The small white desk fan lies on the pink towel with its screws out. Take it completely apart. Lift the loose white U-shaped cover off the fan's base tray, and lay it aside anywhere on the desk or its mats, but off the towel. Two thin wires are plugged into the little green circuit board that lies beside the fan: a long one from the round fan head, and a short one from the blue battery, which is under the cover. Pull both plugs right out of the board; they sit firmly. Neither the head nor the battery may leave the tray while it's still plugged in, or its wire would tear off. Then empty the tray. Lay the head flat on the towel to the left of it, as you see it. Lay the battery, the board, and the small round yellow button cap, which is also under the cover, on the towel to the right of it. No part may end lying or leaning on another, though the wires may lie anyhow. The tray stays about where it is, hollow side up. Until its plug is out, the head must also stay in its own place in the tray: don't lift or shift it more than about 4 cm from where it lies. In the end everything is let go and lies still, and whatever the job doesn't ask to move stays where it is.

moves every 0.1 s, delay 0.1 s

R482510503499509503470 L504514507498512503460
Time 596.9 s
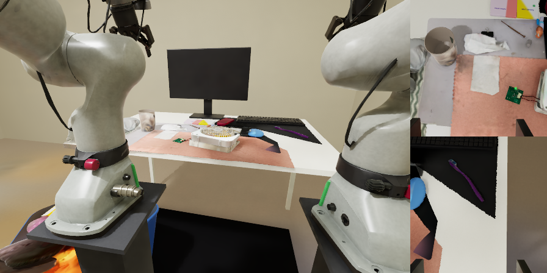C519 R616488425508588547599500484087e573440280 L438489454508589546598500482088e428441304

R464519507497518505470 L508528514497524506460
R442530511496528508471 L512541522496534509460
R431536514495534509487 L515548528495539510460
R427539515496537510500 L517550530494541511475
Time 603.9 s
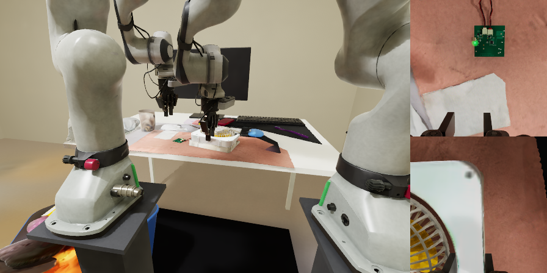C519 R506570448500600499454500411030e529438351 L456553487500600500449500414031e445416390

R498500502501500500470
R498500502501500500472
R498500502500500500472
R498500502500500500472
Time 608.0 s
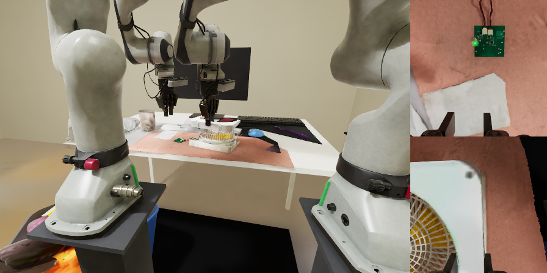C519 R506554449501600500454501411028e534432345 L456553487500600500449500414031e445416390

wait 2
R522501497500491501490
R544502494500483501490
R571502491499473501490
R586502484498467502490
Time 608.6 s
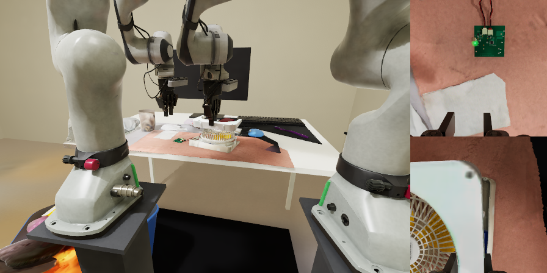C519 R509554450502600501460502408028e535431345 L456553487500600500449500414031e445416390

R589503475496464503490
R585506468495462505490
R581510464494462506490
R578515463493461507490
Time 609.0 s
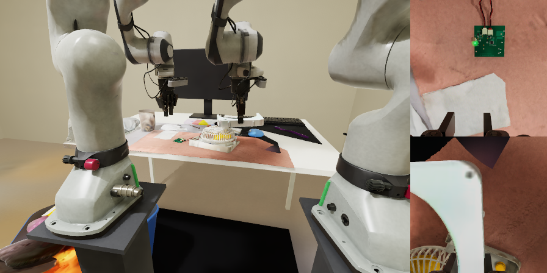C519 R542551451506600505497505400028e545424345 L456553487500600500449500414031e445416390

R578519464493461506490
R578522465493461504490
R579523467494460503490
R579524468494460502490
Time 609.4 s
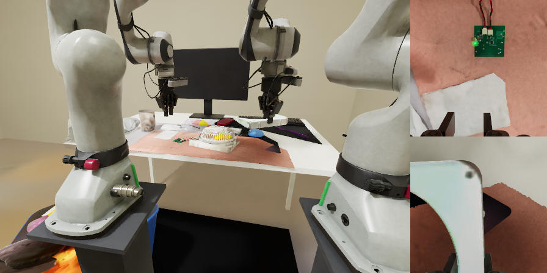C519 R570550446502600504534503406028e560417345 L456553487500600500449500414031e445416390

R579524469495460502490 L507509492
R577525469494461502490 L514518484
R576527469494461502490 L521526477
R576528470494461503490 L526531475
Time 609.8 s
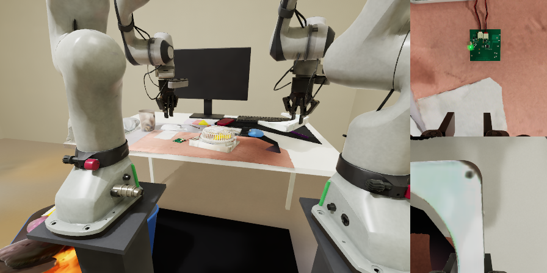C519 R598550442503600505567501426028e568415346 L458555484500600499448499415031e445416390

R571533471494460503490 L526532477
R566538473494460504490 L524532480
R543552477494471505490 L518530487
R523563483494482506490 L514530492
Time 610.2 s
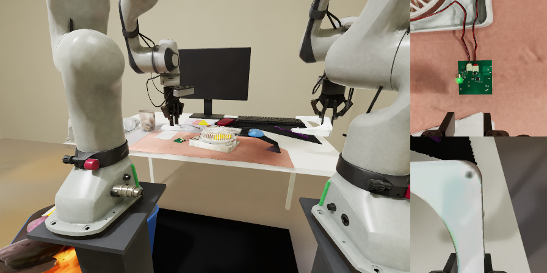C519 R625552437506600504589497455028e579413351 L465562475501600499447500415031e448416390

R501569488495490507490 L510529496
R487569491496494508490 L509529499
R480561492496496508490 L505523502
R479553491496497507490 L502517504
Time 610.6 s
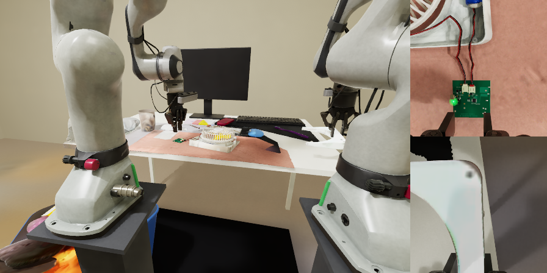C519 R633564435506600503593495464028e596414358 L469569472501600499449500414031e452418392

R479541490497498507490 L499511505
R478531490497498506490 L499508506
R477525489496497505490 L499506506
R477521488496497504490 L499506505
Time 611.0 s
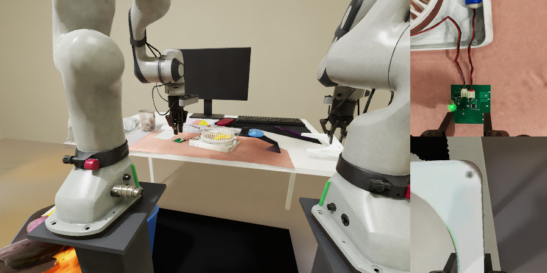C519 R634571436503600503593498464028e605417362 L469571472501600500449500414031e454419394

R476521487496497504514 L499505504
R477521486496497504512 L499504503
R479520486496497504522 L500502503
R486515488497498503517 L500500503
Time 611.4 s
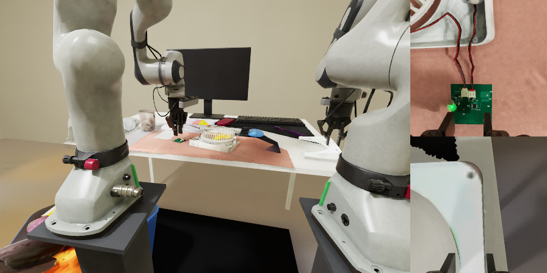C519 R630573435502600502594498465037e606418363 L469572472500600500449500414031e455419395

R493509493499499502509 L501499502
R498503497 L501498501
hold
R501497500
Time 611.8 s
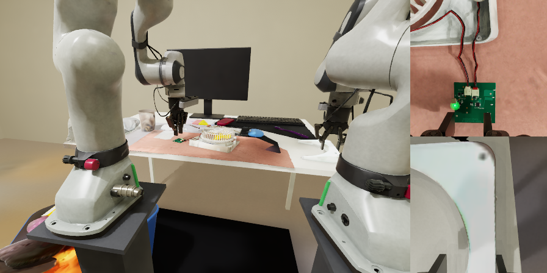C519 R627576433499600499594501466049e609419365 L469572473500600501449500414031e456420395

R502497500
R502497500
R501497499
R501497499
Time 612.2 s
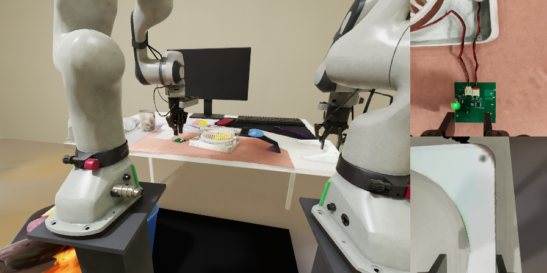C519 R627576433499600500594501466049e609419365 L469572473500600501449500414031e456420395

R501497499
R501498498
R501498498
R501498498
R501497499
R501498499
R501498499
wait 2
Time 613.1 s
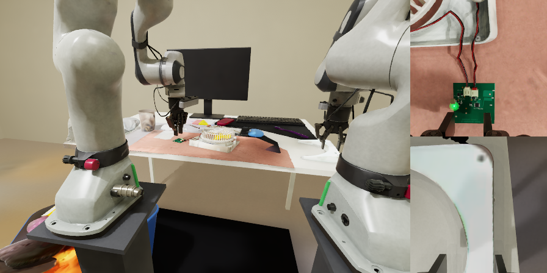C519 R628576433500600500594500467049e608418364 L469572473500600500449500414031e456420395

hold
hold
hold
L506504497
L512509495
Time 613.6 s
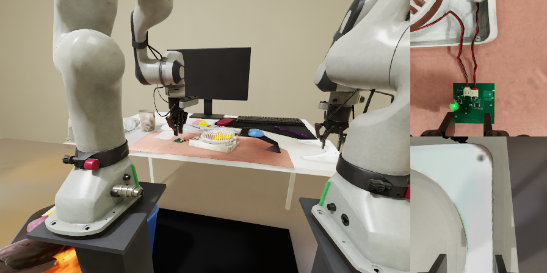C519 R628576433500600500594500467049e608418364 L469572473500600500449500414031e456420395

L514514494
L512519495
R499481501 L505521497
R499462501 L498523501
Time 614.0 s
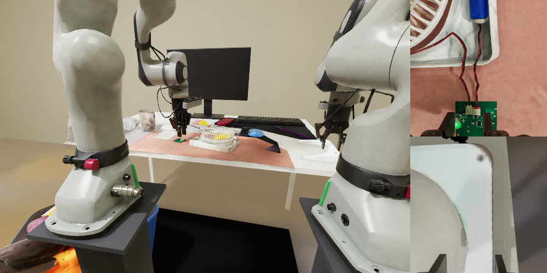C519 R628575433500600500594500467049e606418363 L474574471501600499448500414031e457420395

R492440501499501500492 L495522504
R486425502499502498492 L493521505
R462433506496512501492 L494517506
R441447511495521505500 L495513507
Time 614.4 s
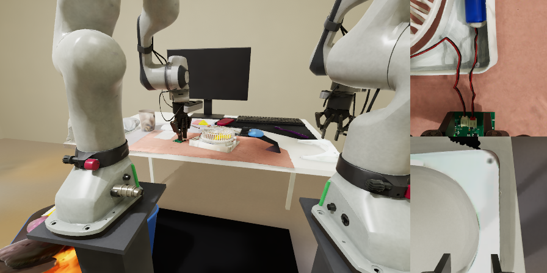C519 R624562433495600499593505464042e592414357 L474578469501600498449499414031e459422397

R422466516494527509500 L496510507
R414480520494530512500 L497509507
R412487522494531514500 L497509506
R411489524494531515500 L496509506
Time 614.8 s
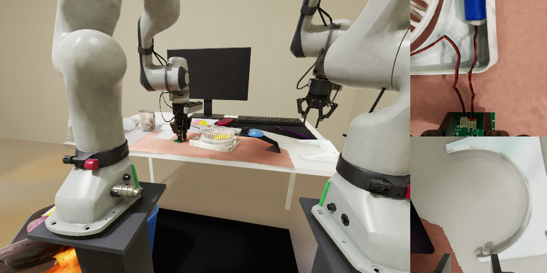C519 R601552436487599496580508441041e576413350 L474578470501600499449499414031e460422398

R411489525493531515500 L496508505501499501494
R409488525493532516500 L497506504500499501494
R407489526493532516500 L499504502500500501488
R406489526493531517500 L498505500500500501494
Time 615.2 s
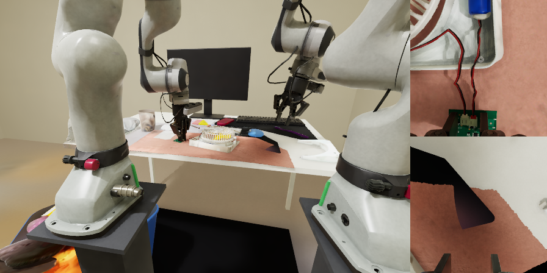C519 R575549441473596497556514418041e573414349 L474579471501600500449500414024e461423399

R405490527492531517500 L498504499500500501488
R405491529493532518500 L498505498499500501494
R405491530493532518500 L498504498499500501482
R404491529492532518500 L498504498499500501483
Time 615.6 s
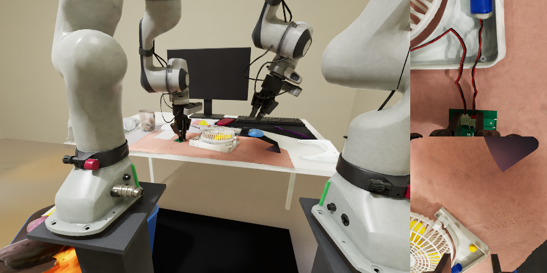C519 R548547446459591503526515404041e572414349 L474579472501600500449501414017e461423399

R403491529492532519500 L498504498499500501483
R402490529492532519500 L498504498
R405492528491531519500 L498504498
R407495528491531520500 L498504498
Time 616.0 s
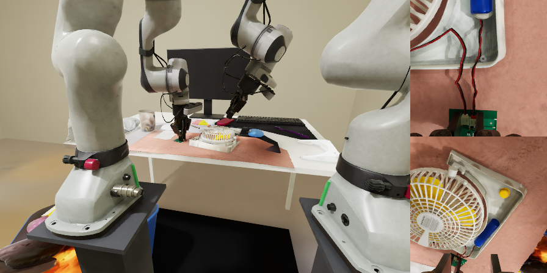C519 R522545452450585514493512401041e576414355 L474579472501600500449501414017e461423399

R420501527491526518500 L498497498
R432507525492521516500 L498490497499500500490
R446516524492514512500 L497483496497500496490
R455521523494509509500 L497475494494500492490
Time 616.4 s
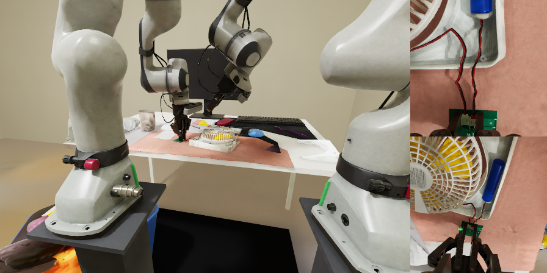C519 R500544456444580523470507405041e581418369 L474579472501600500449501414017e460423399

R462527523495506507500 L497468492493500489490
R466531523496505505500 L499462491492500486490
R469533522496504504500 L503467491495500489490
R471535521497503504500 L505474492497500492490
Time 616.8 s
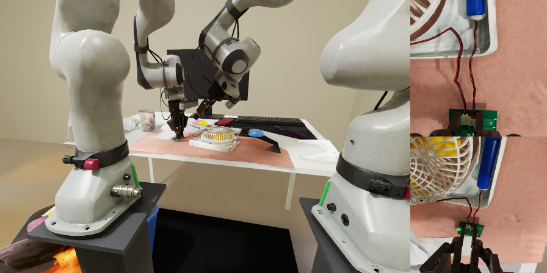C519 R491549459442578524465503406041e584425384 L471575471508600494449499414017e456421398

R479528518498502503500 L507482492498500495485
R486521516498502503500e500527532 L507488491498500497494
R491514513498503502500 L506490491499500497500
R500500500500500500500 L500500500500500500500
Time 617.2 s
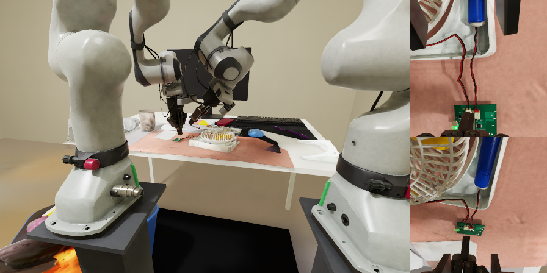C519 R486555461441577523466502406041e584432394 L472572471511599493449499414000e453420397

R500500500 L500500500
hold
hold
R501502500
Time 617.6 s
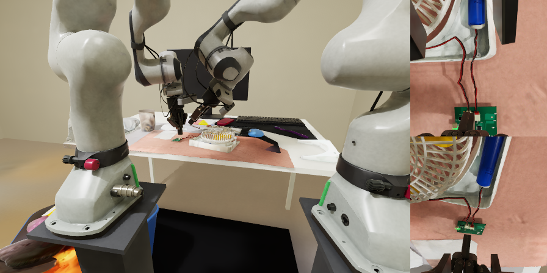C519 R486555462440577523467503406041e584433394 L472572471511599493449499414000e453420397

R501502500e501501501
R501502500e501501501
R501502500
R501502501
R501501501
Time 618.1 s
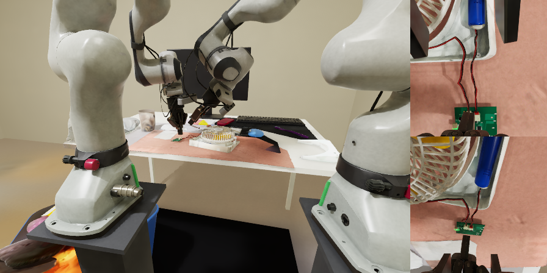C519 R486555461441577523466502406041e584433394 L472572471511599493449499414000e453420397

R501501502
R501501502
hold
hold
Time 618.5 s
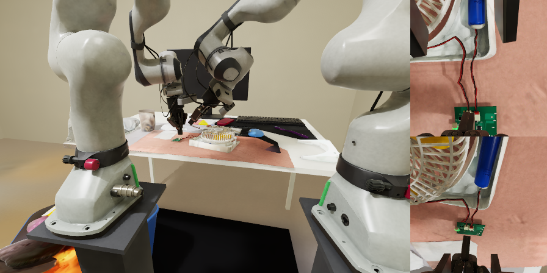C519 R486555461441577523466502406041e584433394 L472572471511599493449499414000e453420397

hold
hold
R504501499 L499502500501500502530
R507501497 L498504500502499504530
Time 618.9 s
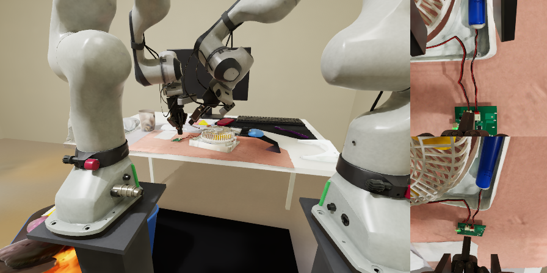C519 R486555462441577523466502406041e584433394 L472572471511599493449500414001e453420397

R508500495 L498505499502499505528
R508499494 L498506499502499506515
R505499494 L499505499502499505500
R502499496 L498507500503499508500
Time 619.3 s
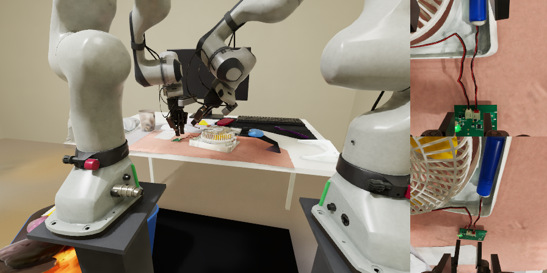C519 R489555461442578524465502406041e586432394 L472573471509599495451500413030e454420396

R499499497 L496509500504498510500
R497499498 L496508500504499509500
R496499498 L497506500502499506500
R496499498 L497503500501500504500
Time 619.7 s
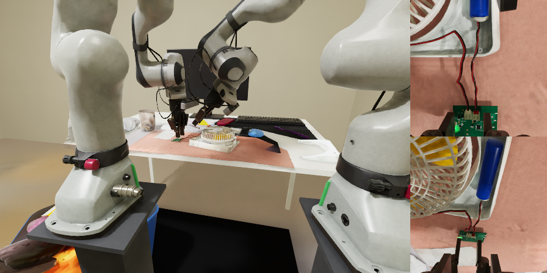C519 R490555460442578523465502406041e587432394 L471574471503600499452500412030e455420396

R497500499 L496501501
R497501499 L496500502
R498502500 L497500501
R498501501 L498501501
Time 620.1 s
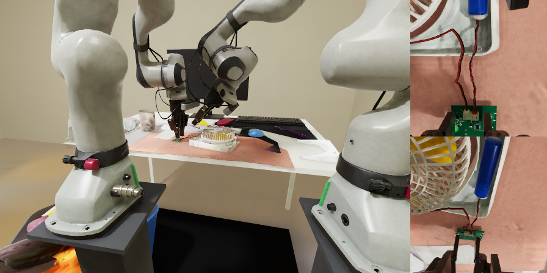C519 R490555459441578523466503406041e588432394 L471575471501600499452500412030e456421396

R498500502
R498498503
R498498504
R498498503
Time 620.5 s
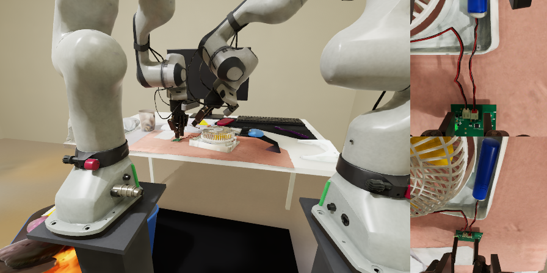C519 R490556459441577523466502406041e589433395 L471575471500600500452500412030e457421396

R499499501
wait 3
L500504500
L500509501
L501512501
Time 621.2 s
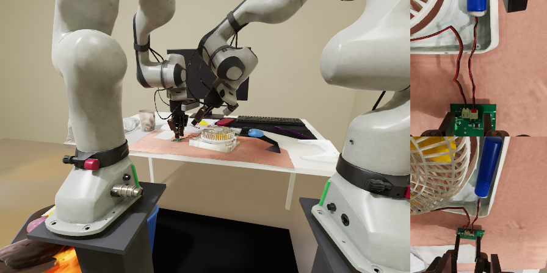C519 R490555460441577523466502406041e589433395 L470576471499600500452500412030e457421397

L502514500
L503514500
L503513501
L503509502
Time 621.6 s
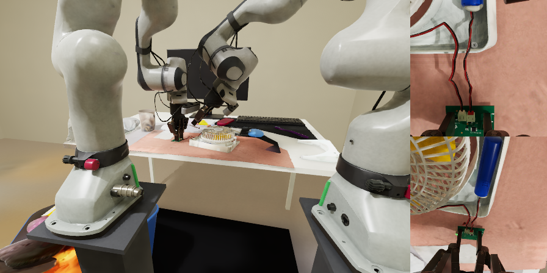C519 R489555460441577523466502406041e589433395 L470579471497600500451499413030e459422399

L503506502
L503505502
L503505502
L503505501
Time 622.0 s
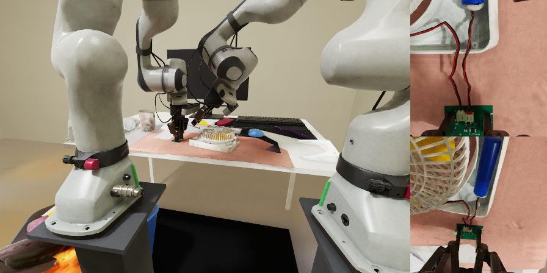C519 R489555460441577523466502406041e589433395 L470580471498600501452499412030e459423399

L503505501
L502505501499500498494
L502505501499500498494
L502505501499500498489
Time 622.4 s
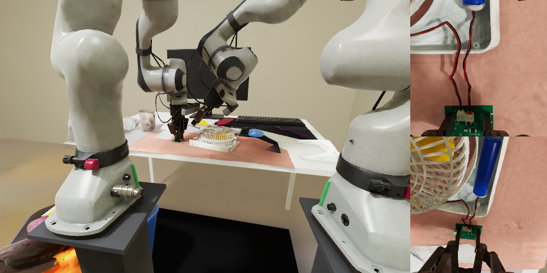C519 R489555460441577523466502406041e589433395 L470579472499600501452500412027e459423400

L502505500499500499494
L502505499499500499489
L501505498499500499493
L501505498499500499482
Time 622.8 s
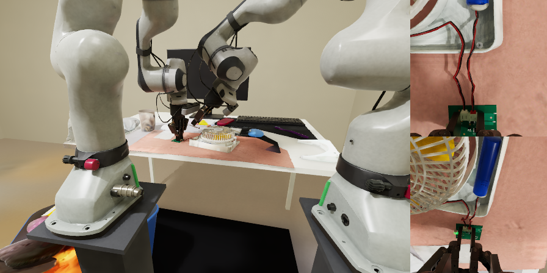C519 R489555460441577523466502406041e589433395 L470579472499600501452500412018e459423400

L501505498499500499483
L501505498499500499483
L501505498499500500483
L501505498
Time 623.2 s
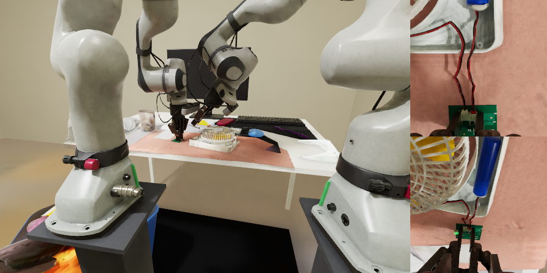C519 R489555460441577523466502406041e589433395 L470579472499600501452500412017e459423400

L501505498
L501505498
L501505498
L501505498
L501505498
L501505498
L501505498
L501498498499500499490
L501491497498500498490
L500483496496500495490
L500476494494500491490
R495501504 L500469493493500487490
R490502507499500501500 L502463493493500485490
R485502511 L505468494495500487490
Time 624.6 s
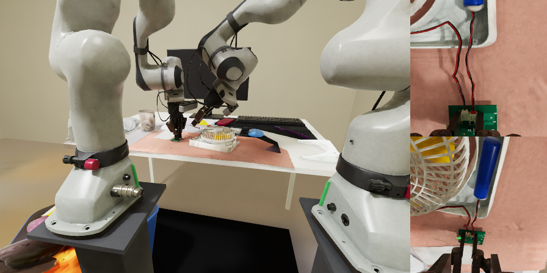C519 R489556460441577523466502406041e588433395 L469577471504600496452498412017e456422399

R481501513 L507474495497500491490
R480499514499499502500 L509482496498500493490
R480499514499499502500 L510488495499500495490
R486498511 L509490495499501496490
